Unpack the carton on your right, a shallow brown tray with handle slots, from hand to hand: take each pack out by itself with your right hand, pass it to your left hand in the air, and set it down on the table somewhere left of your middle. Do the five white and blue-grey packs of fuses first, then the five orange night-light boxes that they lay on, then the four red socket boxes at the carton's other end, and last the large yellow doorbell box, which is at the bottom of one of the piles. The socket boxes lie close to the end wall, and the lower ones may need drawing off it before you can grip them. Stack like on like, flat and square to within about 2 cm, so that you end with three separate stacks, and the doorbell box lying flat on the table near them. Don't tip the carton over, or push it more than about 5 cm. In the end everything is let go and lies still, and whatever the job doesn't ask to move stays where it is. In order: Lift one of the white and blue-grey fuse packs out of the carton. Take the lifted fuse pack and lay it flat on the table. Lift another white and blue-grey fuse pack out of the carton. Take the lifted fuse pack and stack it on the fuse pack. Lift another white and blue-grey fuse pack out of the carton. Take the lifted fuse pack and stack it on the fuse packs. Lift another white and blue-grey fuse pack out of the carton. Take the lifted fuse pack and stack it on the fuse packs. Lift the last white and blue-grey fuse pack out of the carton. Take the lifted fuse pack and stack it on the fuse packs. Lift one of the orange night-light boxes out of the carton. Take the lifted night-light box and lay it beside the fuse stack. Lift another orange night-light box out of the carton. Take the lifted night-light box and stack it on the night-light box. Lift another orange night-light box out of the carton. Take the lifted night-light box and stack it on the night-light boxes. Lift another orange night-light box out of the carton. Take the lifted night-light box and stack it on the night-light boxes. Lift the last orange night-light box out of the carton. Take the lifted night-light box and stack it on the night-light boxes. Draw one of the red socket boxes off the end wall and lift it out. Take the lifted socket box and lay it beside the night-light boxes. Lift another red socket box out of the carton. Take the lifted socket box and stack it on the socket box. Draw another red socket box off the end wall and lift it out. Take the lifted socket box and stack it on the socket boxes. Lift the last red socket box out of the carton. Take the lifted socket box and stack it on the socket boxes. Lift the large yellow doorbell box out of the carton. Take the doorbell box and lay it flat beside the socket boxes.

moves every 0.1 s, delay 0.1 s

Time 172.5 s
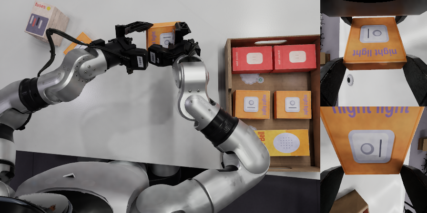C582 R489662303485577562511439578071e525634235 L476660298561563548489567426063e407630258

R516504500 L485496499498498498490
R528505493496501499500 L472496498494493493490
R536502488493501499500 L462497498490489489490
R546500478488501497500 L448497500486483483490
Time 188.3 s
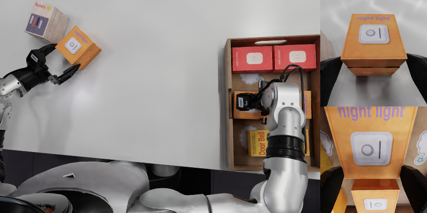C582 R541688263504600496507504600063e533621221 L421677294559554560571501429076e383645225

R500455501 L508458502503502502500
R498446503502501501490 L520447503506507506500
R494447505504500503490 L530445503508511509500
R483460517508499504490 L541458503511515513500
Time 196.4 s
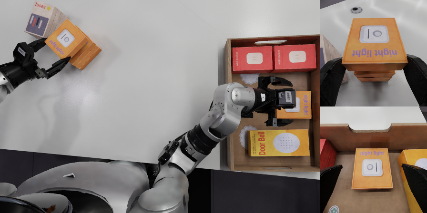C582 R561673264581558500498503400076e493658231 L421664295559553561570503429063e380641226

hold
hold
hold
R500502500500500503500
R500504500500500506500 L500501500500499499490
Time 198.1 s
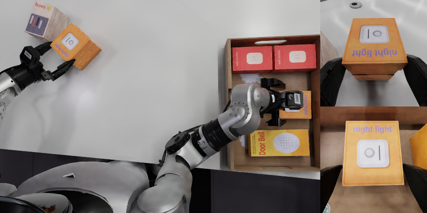C582 R560686264561579500497503400076e497655235 L422670295559552561572501430063e382643225

L500502500
L500502500
hold
hold
R500500500500500500473 L500501500499499500515
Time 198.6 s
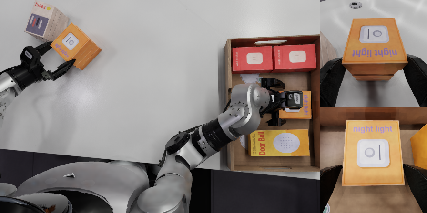C582 R560686264561579500497503400076e497655235 L422670295559552561572501430063e382643225

R500500500500500500473 L500501500499499500515
R500500501500500500484 L500501500499500500511
R500500501500500500486
R500500501500500500486
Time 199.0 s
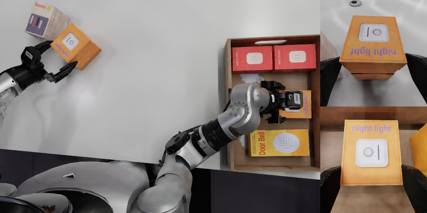C582 R560686264561579500497502400064e497655235 L422671295559553561572500430076e382643225

R500500501500500500486
hold
R500494500 L499494501
R500489500 L499490500
R499470502503498499490 L501475500501500500500
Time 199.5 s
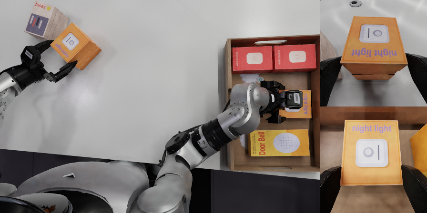C582 R560686264561579500497502400064e497655236 L421670295558554561572501430076e382643225

R499454504505497498490 L505460499502502500500
R492444511511488493490 L512454499504504503500
R485443516514479488490 L518457498505507506500
R473456526515467482490 L525472497506509508500
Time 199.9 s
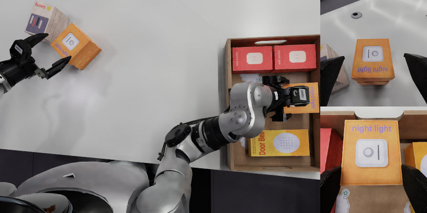C582 R559671267564576511506509401064e497654238 L424658295559553561569506428076e380639228

R467468535515459478490 L527485496507510510500
R459481543513452476490 L530498495507511510500
R456483548513450475490 L531501497508512511500
R454484549512451474490 L531503498509512512500
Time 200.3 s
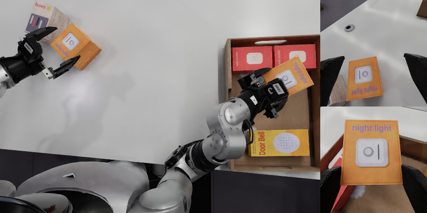C582 R548662279565556552554514417064e498658225 L433652294562554558558519421076e380636234

R454486547511452473490 L530503498509512512500
R454488542511453473490 L530503498509512512500
R457491537510454473490 L530503498509511512500
R458492528510454475490 L531502498510511512500
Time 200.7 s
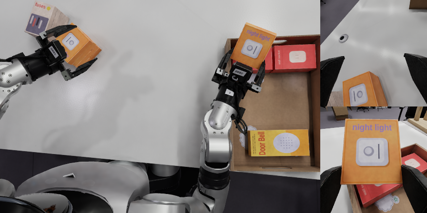C582 R530658296534533588594496465064e509656209 L443653294563556554542535416076e384635240

R460493521510454476490 L530503498509511512500
R462495511509453478490 L529503499509511512500
R463496506509453479490 L528503500509511512500
R464495504509452480490 L527505500509511512500
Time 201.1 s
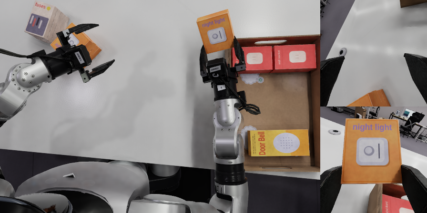C582 R511658303484522596593472522063e518649209 L454652293563558552524549416076e389633247

R465495503509452480490 L528505500509511512500
R467497501508452480490 L528504500509511512500
R467500499507452480490 L529502500509511512500
R471501498506457482490 L525502501509510510500
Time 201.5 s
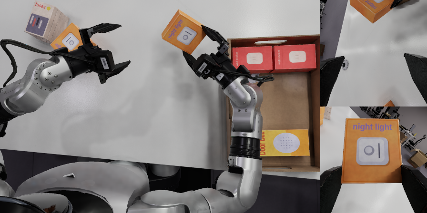C582 R494658303434524571555450567063e521645222 L463653293563561549504560420076e395630254

R475504497505462484490 L522502501508509509500
R483504497503474490490 L514502502506506506500
R492502499502484494490 L509501503504503504500
R499499500502494499490 L508503506502501502500
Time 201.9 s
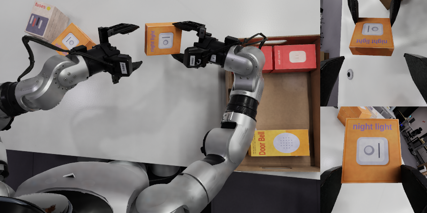C582 R483660300414536537510441580063e516640241 L470654293562563547491565425076e401627258

R501495502 L510504508
R502493503502501502490 L513508511
R501491505503501503490 L515510514
R500491505503501503490 L513508514503499500500
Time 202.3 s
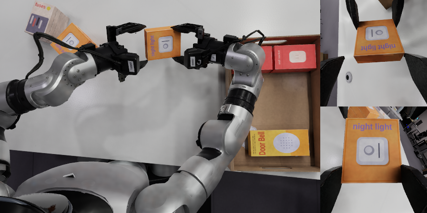C582 R484662299414539533505443582063e514638245 L473657294562564546488565425076e404628258

R496488505505500504490 L510506513503498500500
R500490504503502503490 L504500510503499499500
R501492504502502503490 L502498506
R501495503 L501496504
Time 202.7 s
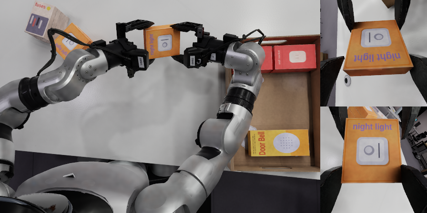C582 R483660300413537533505440580063e514638245 L476661297561564547489565425077e408629259

R502497502 L500497503
R500498501 L500497503
L500497503
L500497503
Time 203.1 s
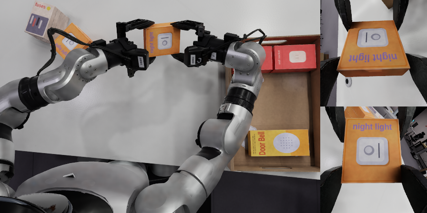C582 R483659300413535534507440580063e514638245 L476660297562563547489566425077e408629259

L500497502
L501497501
L501498500
hold
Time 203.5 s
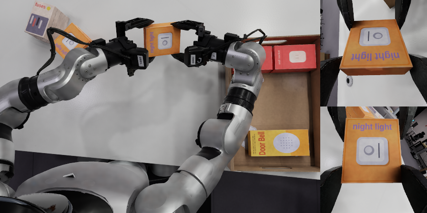C582 R483659300413535535507440580063e514638245 L476660298561563548489566426077e408629259

hold
hold
L501499500500500500473
L501499500500500500473
L501499500500500500483
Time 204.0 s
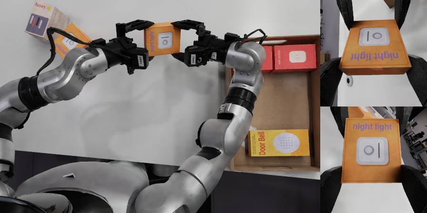C582 R483659301413535535508440580063e514638245 L476660298561563548489566426067e408629259

L500499500501500500484
L500499500501500500484
hold
hold
hold
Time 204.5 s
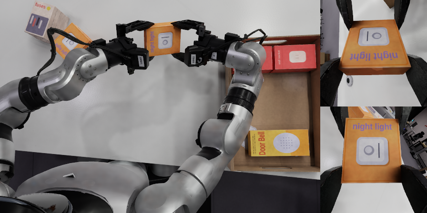C582 R483658301413535535508440579063e514638245 L476660298561563548489566426066e408629259

hold
R500501499500499499514
R500501499500499499514
R504503500500500499510 L496498500
R508502502500501499500 L493498498499500500490
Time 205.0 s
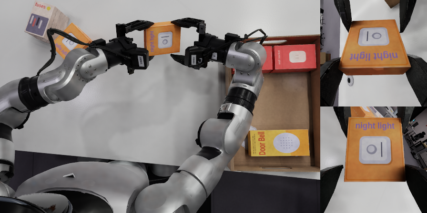C582 R483659300413536534507440580075e515638245 L476660298561563548489567427066e407629259

R518504503496505490500 L482497498497497497490
R526506502493509482500 L474498498494494494490
R534506500487515464500 L462501498489488489490
R534502502484520454500 L458500497486486485490
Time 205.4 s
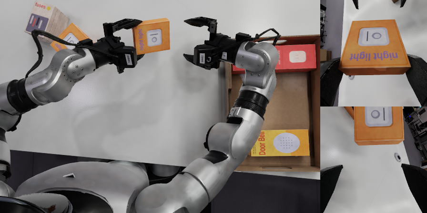C582 R492661301423551539504444583075e519635242 L469658299561561551496566425066e401630256

R542501498482523449500e528462480 L450499498484482481490
R545502496483525451500e514464497 L447497499483481479490
R550505489486520464500 L446496498483480477490
R553506485489515476500 L445495499483480477490
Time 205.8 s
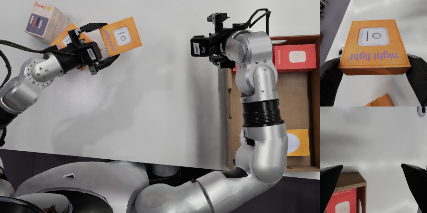C582 R508663301474589537497461592075e529624235 L452659298561558554527549417066e389635246

R553508483494509490500 L446495497484480476490
R550508483497505497500 L445496497484480476490
R539511486 L451499496486482479490
R529510491501501503500 L456501497487485481490
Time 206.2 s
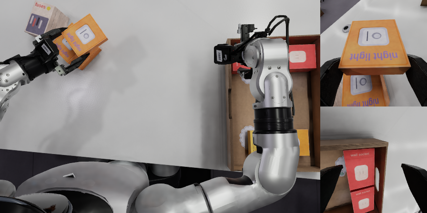C582 R526667294492595529501471596075e531620232 L433659297560553560558523422066e381638234

R517509496502500503500 L468503498490489486490
R511506498 L477503498492492489490
R504503500 L490503497495497493490
R503500501 L496504496496499496490
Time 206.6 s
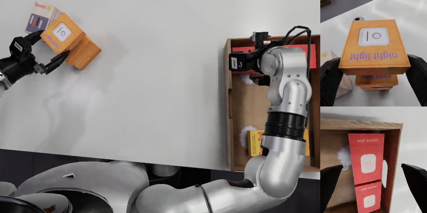C582 R531671291490595529501471596075e531621230 L423658298559550564570507429066e379638228

R503499502 L499504495497501498490
R502499502 L500505495497501498490
R502498502 L500505495497501498490
R502498502 L500505495497500498490
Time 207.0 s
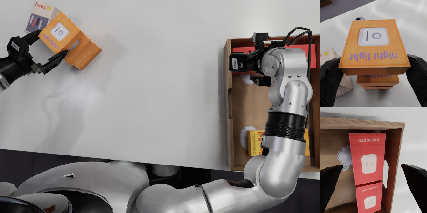C582 R531671291490595530501470596075e531621230 L422658297559549564571506430066e379638228

R502498501 L501504496
R502499500 L500502498
L501501498
hold
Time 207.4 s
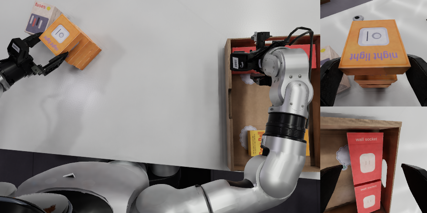C582 R531671292489595531502469595075e531621230 L422659297560550563571503430066e379639227

hold
hold
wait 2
R501501500499501498500 L500501500
R502503500498501497500 L500502500
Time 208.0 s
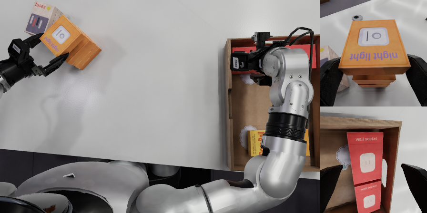C582 R532671292490595531503469595075e531621230 L423659296560550562571503429066e379639227

R504509499495502494500 L500505500501499501490
R505514499493502492500 L500509500
R504518500494502493500 L501512500
R503521499495501494500 L501513500501499501490
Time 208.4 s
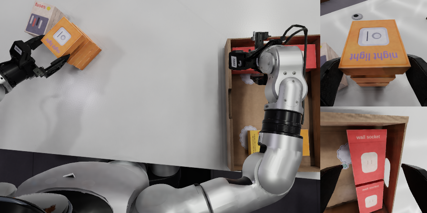C582 R533674291495596526503474596075e530622232 L423661296560550563571503430066e379639226

R502520500497501496500 L500514501
R501517500498500498500 L500513501
R501512500496500499500 L500510501
R500509499494499499500 L500507501
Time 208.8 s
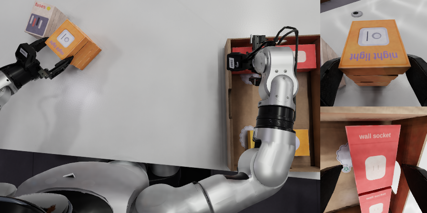C582 R534680291499597523504478597075e529625234 L423664296559550563572503430066e380641225

R500507499494499499500 L500504501
R500507497493499499500 L500504500
R500504498495499499500 L500503500
R500503499497499499500 L500503500
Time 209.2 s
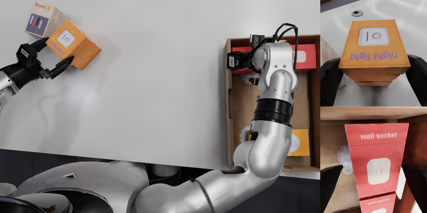C582 R534682290499599516504484599075e527625236 L423665296559549564572504431066e380641225

R500502497 L500503500
R499501497 L500502500
R498500493 L500502500
R499500489
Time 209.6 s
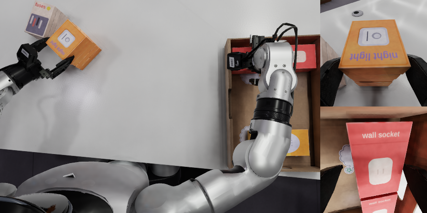C582 R534683290500599516504484599075e528625236 L423665296559549564572504431066e381642225

R498499490
R497499494
R498499499499499499500
R501500500
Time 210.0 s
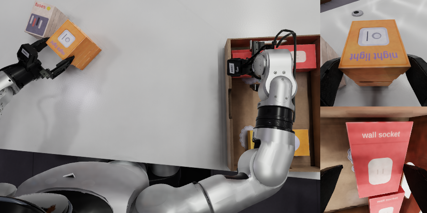C582 R534682287500599515503485599075e529625234 L423666296559549564572504431066e381642225

R508500501495500493500
R513501502491500488500
R518501501487501484500
R524501498485502482500
